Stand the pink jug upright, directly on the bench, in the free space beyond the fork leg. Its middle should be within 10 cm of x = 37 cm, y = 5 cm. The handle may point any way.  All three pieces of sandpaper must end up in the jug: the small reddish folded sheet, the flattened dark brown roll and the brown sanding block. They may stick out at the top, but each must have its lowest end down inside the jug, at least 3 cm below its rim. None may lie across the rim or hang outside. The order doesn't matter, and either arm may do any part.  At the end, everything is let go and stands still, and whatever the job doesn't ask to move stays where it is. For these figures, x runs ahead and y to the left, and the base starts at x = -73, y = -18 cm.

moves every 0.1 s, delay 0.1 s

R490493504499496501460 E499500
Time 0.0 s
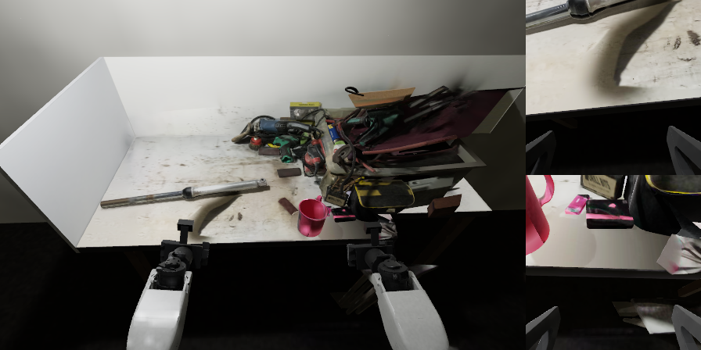C544 R582687363505561579599489502089e577654212 L442684361493562578599513499089e451654210 E500544

R479487508497493501460 L504501499
R473481514497491501472 L504501500
R470475518499491502492 L503501500
R471475518499490502500 L503501500
R482483511499494501500 L503501500
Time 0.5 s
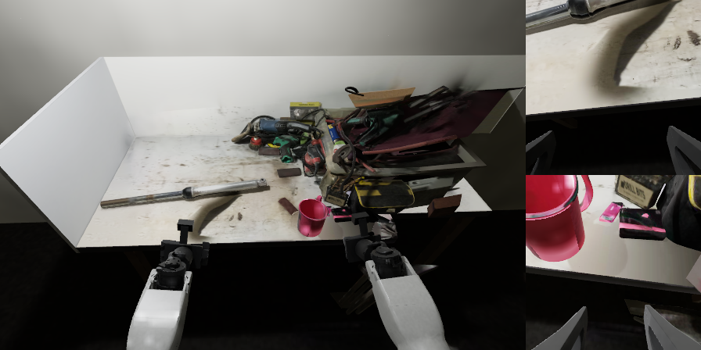C544 R571682367493566574598492516045e580654218 L442684361493562578599513499090e451654210 E500544

R482489511499495501500 L502501500
R475491514498494501500
R465492515497491501500
R475490513499494501500
R479491514500495501500
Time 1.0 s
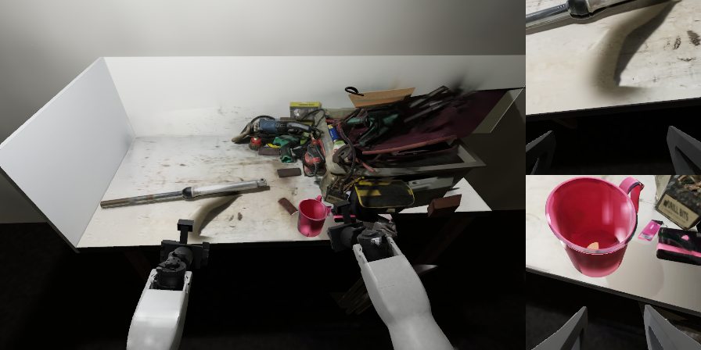C544 R557678372482570569595495529045e582653228 L442684361493562578599513499090e451654210 E500544

R477495514499494501500
R472498513497493501500
R475494513499495501500
R487493510
R489495507500498501500
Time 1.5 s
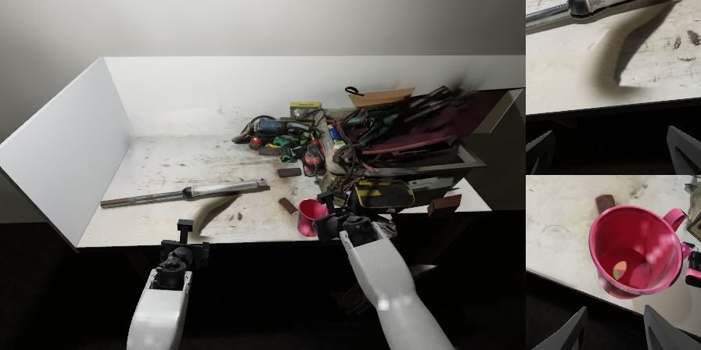C544 R547676378475571565592497538045e582651237 L442684361493562578599513499090e451654210 E500544

R486498505499497501500
R486499505499497501500
R488497505
R490496505500499501500
R490498504500498501500e501498507
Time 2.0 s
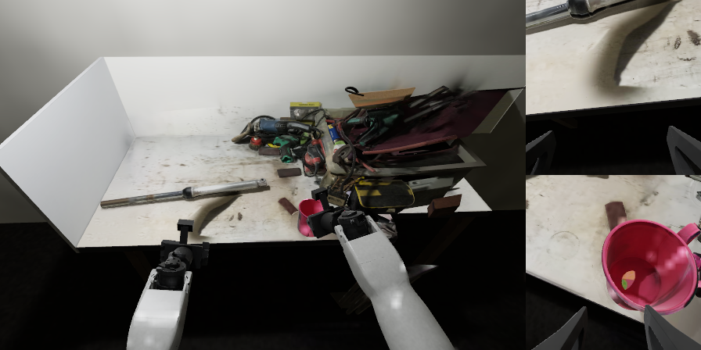C544 R542676380472572563591498542045e581650241 L442684361493562578599513499090e451654210 E500544

R490498504e502498507
R490497503500498500500
R495497504
R498497503
R499498501
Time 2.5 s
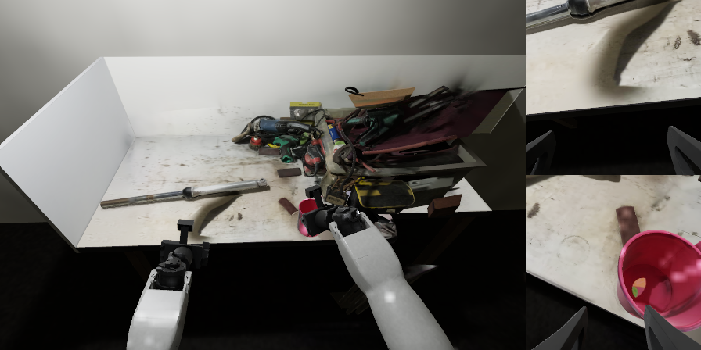C544 R538676381470573562590500544045e581649244 L442684361493562578599513499090e451654210 E500544

hold
hold
R496504511498500500500
R494508524496500499500
R495509531496500498500
R490505531498500499500
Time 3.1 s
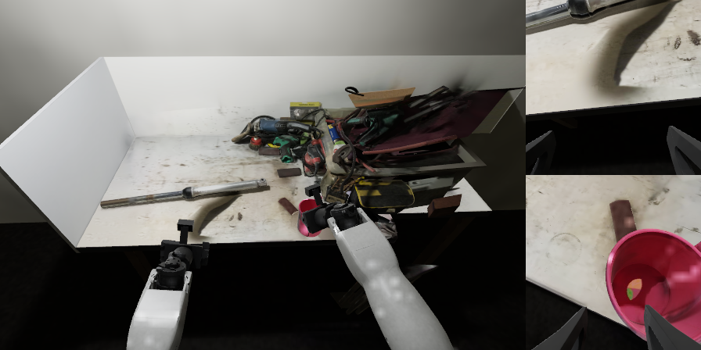C544 R539680386472576558590500544045e580647249 L442684361493562578599513499090e451654210 E500544

R489509523
R490514516
R493510507
R496509502
R497508503
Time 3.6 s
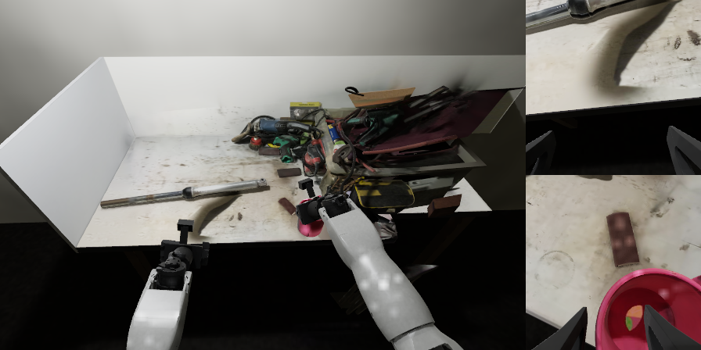C544 R535684395471577557590501544045e576643258 L442684361493562578599513499090e451654210 E500544

R497505502501499500492
R497503500500500499492
R498498501500500500485
R498498501501500500485
R497497501501500500485
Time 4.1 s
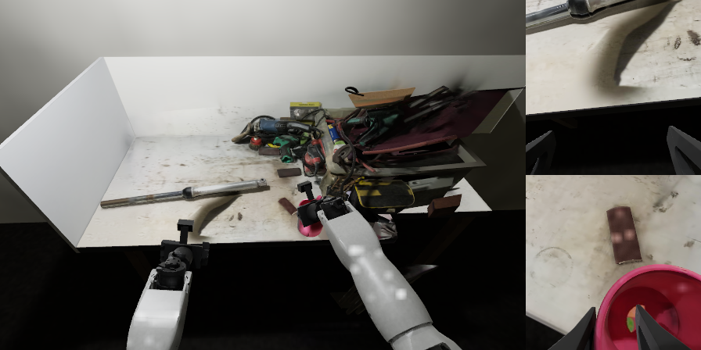C544 R535687395472577557590501544027e576643259 L442684361493562578599513499090e451654210 E500544

R498498501500500500486
R498498501500500500488
R498499501501500500491
R497498501501500501495
R497499500500499501495
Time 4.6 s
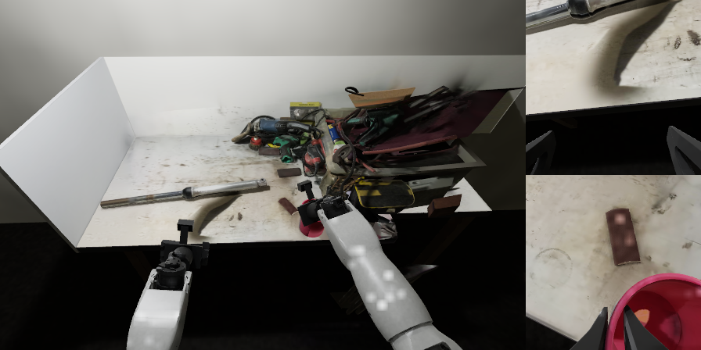C544 R535686395472577557590500544013e576643259 L442684361493562578599513499090e451654210 E500544

R496493500500499500495
R498488500
R497483500
R496479501
R499484502
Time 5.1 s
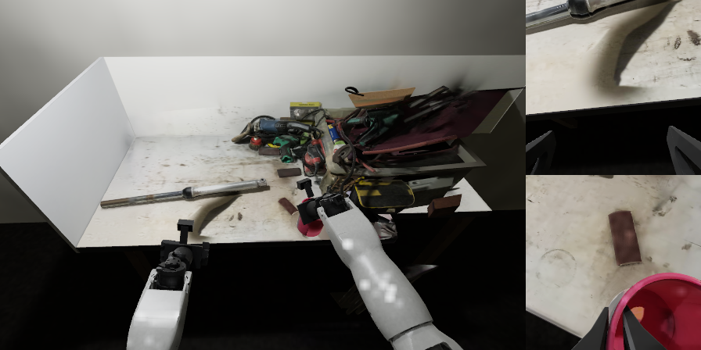C544 R535683395472578556590500544011e576643259 L442684361493562578599513499090e451654210 E500544

R499491503
R500496502
R499498501
R499497501
R499497501
R499498501
R499498501
R499497501
R499497501
R499497501
R499498501
R499497501
R499498501
R499498501
R499498501
R499498501
R499498501
R499498501
R499498501
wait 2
R496491498
R491482495
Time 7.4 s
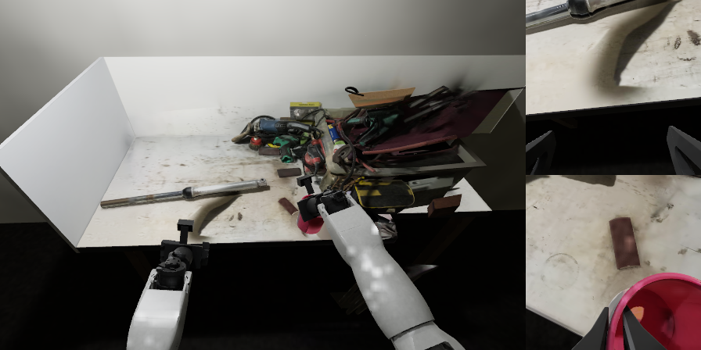C544 R534680395472578556590500544011e576643259 L442684361493562578599513499090e451654210 E500544

R480484488
R472492483501499499490
R469496480e546491509 L500497499e500502500
R464498477e553492515 L501496500e500506500
R472497477e550491517
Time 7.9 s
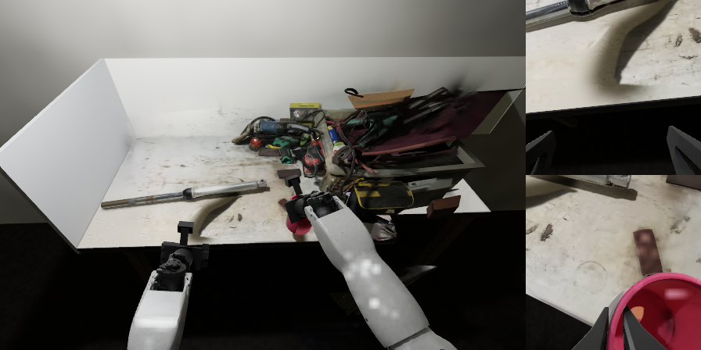C544 R519674390469576557589501546011e575642258 L441684363493562578599513499090e449653211 E500544

R485490483501502495490e536490514 L500503499
R478489482501500496490e519493510 L500502499
R470491482 L500502499
R467493483
R468497482500499499490
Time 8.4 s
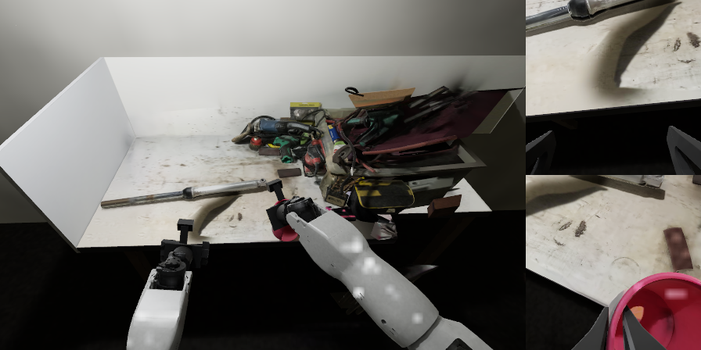C544 R508669381473577558589497545011e586638263 L441682363493561579599513499090e449653211 E500544

R469497482
R474495486
R480495490
R489498495e504496508
R491499496501500499490e508494510
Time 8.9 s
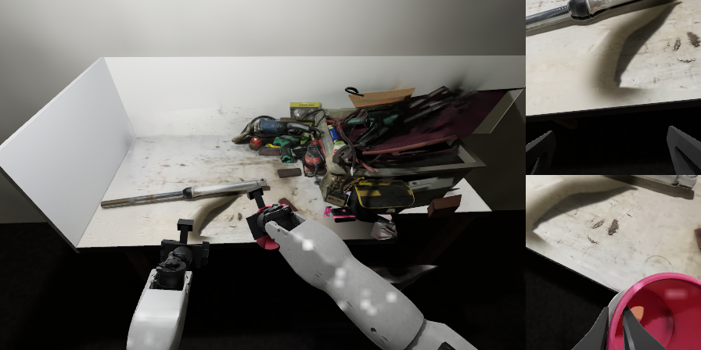C544 R494667373472577557588498547011e582639263 L441682363493561579599513499090e449653211 E500544

R493497498
R498498500
R495500498e506495509
R494501496e510492512
R493498497
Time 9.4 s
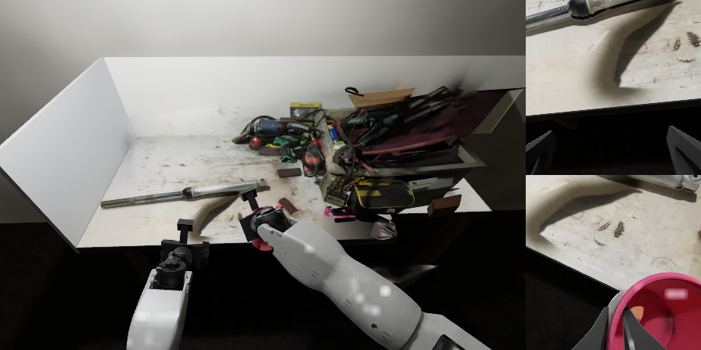C544 R491666371474577558589496546011e583637266 L441682363493561579599513499090e449653211 E500544

R500497502
R499499500e507493510
R497501498e510491513
hold
R506497507
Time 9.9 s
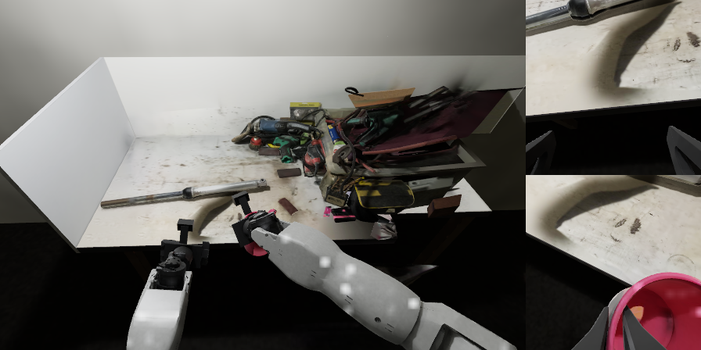C544 R486667368471578556588498548011e586633271 L441682363493561579599513499090e449653211 E500544

R505500505
R502503501
R501503500
R501503500
R502503501
R502503500
R502503500
R501503500
R501503500
R502503500
R502503500
R501503500
R502503500
R502503501
R501503500
R501503500
R502503500
R501503500
R501503500
R502503500
R502503500
R501503500
R501503500
R502503500 B504503500
R501503500 B509505499
R502503500 B513507500
R501503500 B516509500
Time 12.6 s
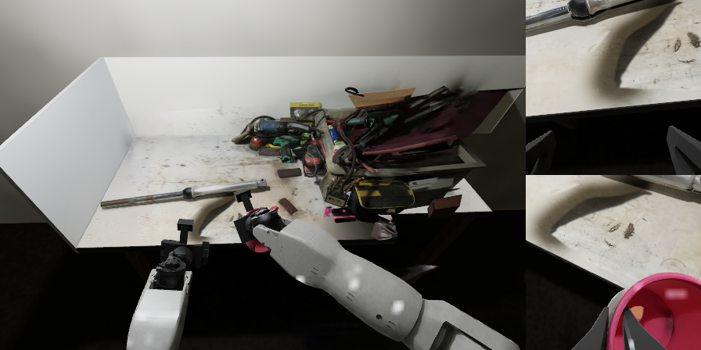C544 R490666367472577557588497547011e590633269 L445682360492561579599513500090e453653209 E500544

R501503500 B517509500
R501503500 B517510500
R502503501 B518510500
R502503501 B518510500
R501503500 B518510500
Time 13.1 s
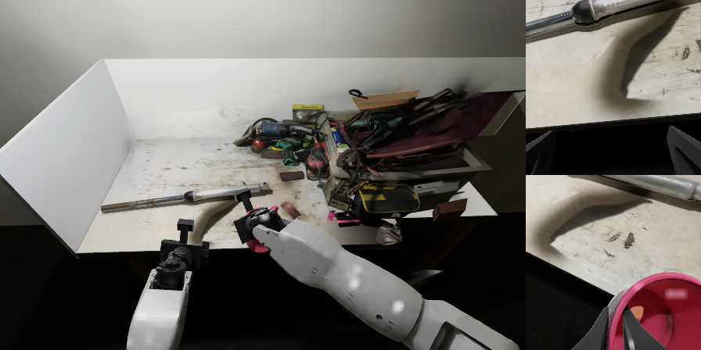C545 R487672367472577557588497547011e588639270 L442688361492561579599513500090e450659209 E500544

R501503500 B518510500
R501503500 B517510500
R501503500 B517510500
R501503500 B517510500
R502503500 B517510500
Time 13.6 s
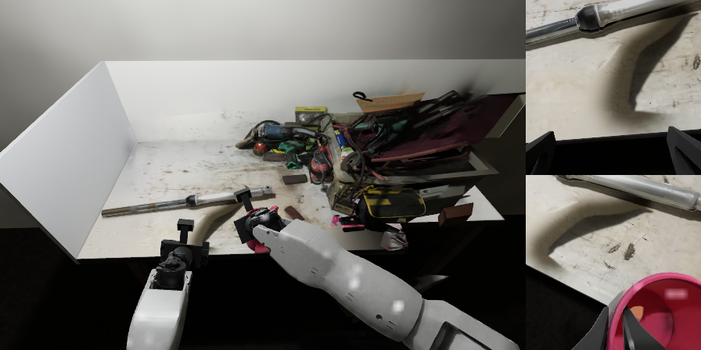C544 R491664372472577557588497547011e591631275 L445681365492561579599513500090e454652214 E500544

R501502500 B518510500
R501502500 B518510500
R501502500 B518509500
R501502500 B518509500
R501502500 B517510500
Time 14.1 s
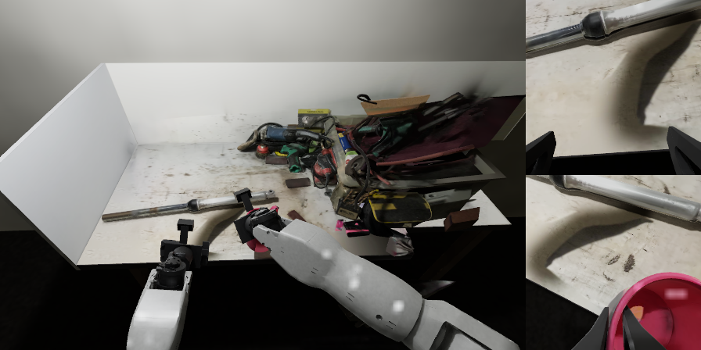C544 R490667369472577557588497547011e590634271 L444684362492561579599513500090e453654211 E500544

R501502500 B517510500
B517510500
B517510500
B518510500
B518510500
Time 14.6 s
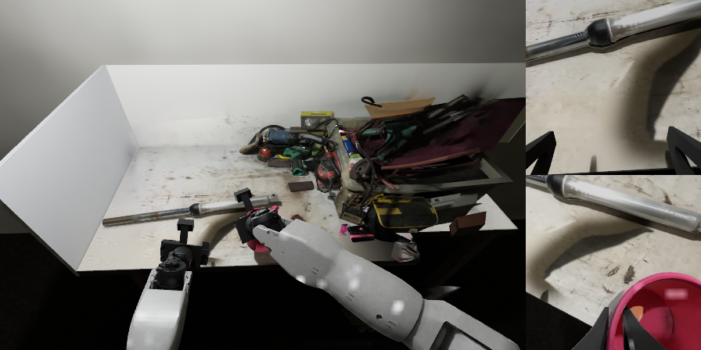C544 R490663369472577558588497547011e590631271 L444680362493561579599513499090e452651211 E500544

B518510500
B518510500
B517510500
B517510500
B517510500
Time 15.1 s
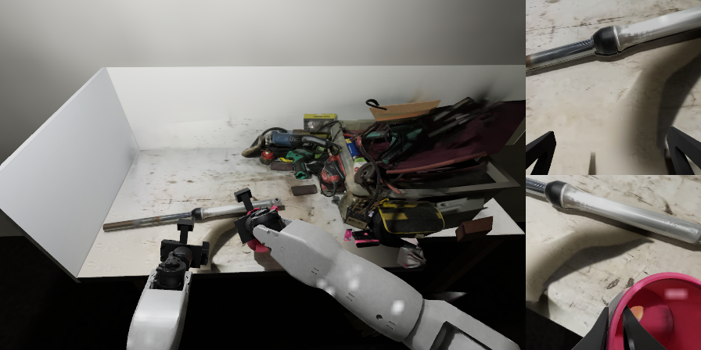C544 R490667370473577558588496547011e589634272 L444684363493561579599513499090e452654212 E500544

B517510500
B518509500
B518509500
B518509500
B518510500
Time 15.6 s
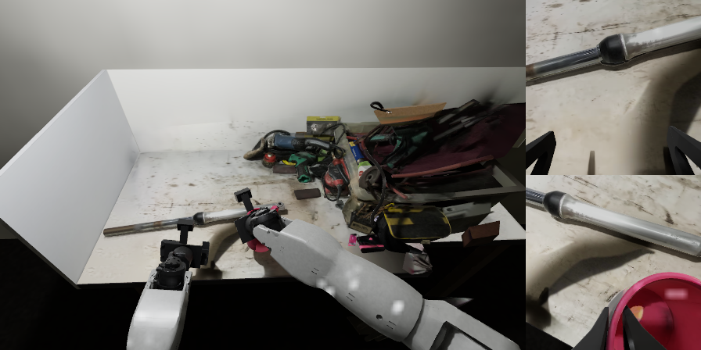C545 R487672369473577558589496546011e586640270 L441689363494561579599513498090e447660212 E500544

B517510500
B517510500
B517510500
B517510500
B518510500
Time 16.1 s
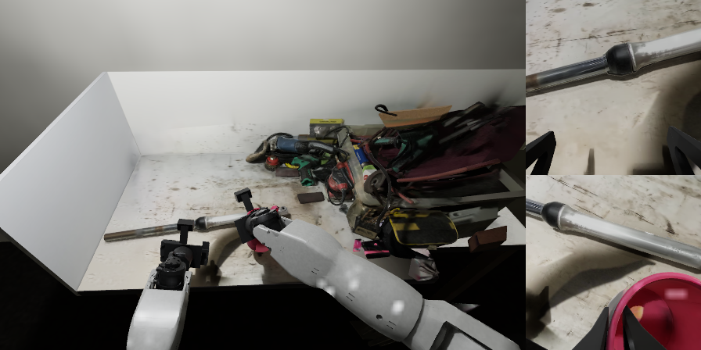C544 R489667370472577557588496547011e589634273 L443684364492561579599513500090e452654212 E500544

B518510500
B518510500
B518510500
B517510500
B517510500
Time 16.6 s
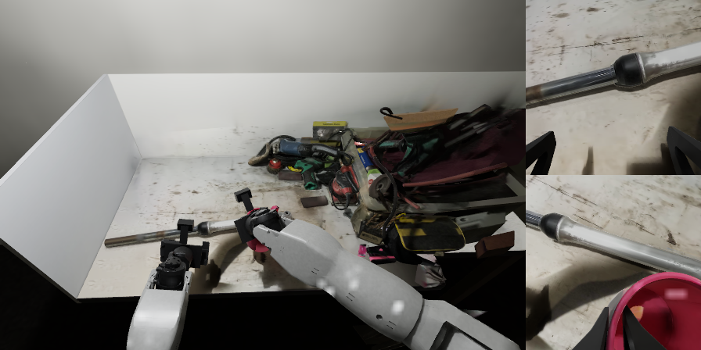C544 R487665371473577558588496547011e587632273 L441682364493561579599513499090e449652213 E500544

B517510500
B518510500
B518510500
B518510500
B518510500
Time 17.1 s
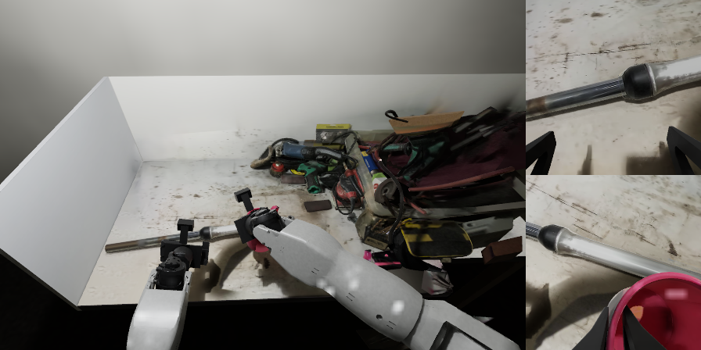C544 R489668368472577557588496548011e590635271 L443684361492561578599513500090e453655210 E500544

B517510500
B517510500
B517510500
B517509500
B518509500
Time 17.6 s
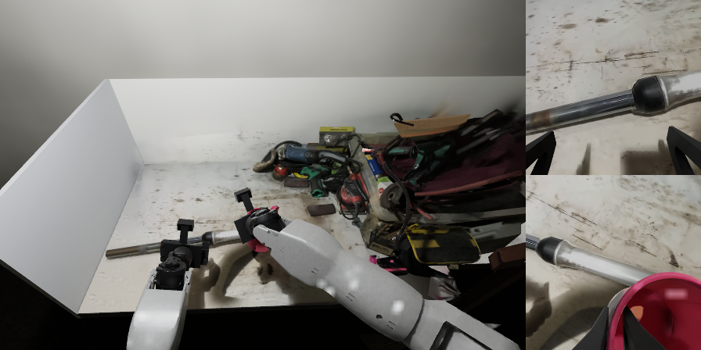C544 R485669369473577558588496547011e584637271 L439686362493561579599513499090e446657211 E500544

B518510500
B518510500
B518510500
B517510500
B517510500
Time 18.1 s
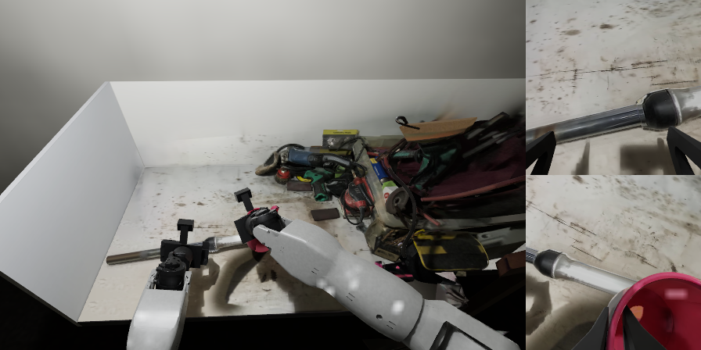C544 R491667368473577558588496547011e590634270 L444684361493561579599513499090e452655210 E500544

B517510500
B518510500
B518510500
B518510500
B518510500
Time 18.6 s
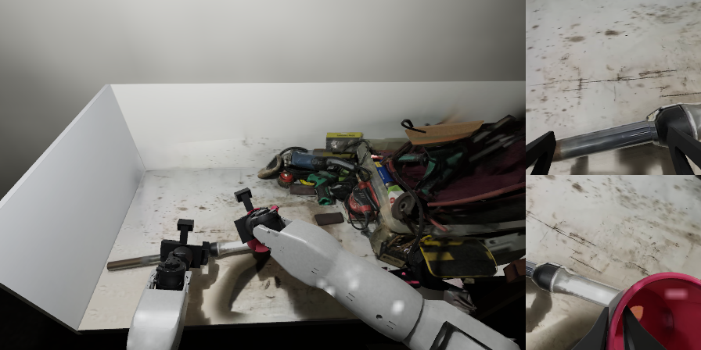C544 R490669369473577558588496547011e590636271 L444686362493561579599513499090e452657211 E500544

B517510500
B517510500
B517510500
B517509500
B518509500
